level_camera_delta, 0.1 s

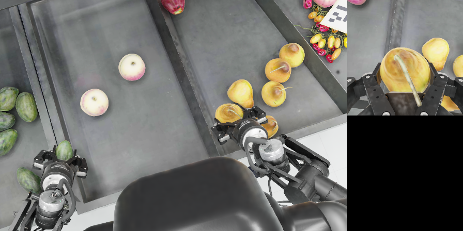R 153 1160 257, -26 80 55, 90 0 44, 74. L -301 1181 158, -11 79 60, -95 -26 17, 52. Camera 1309, 0 98 22, 100 0 0

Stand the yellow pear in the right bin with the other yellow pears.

R522496505500504500489 L487499505499503500490
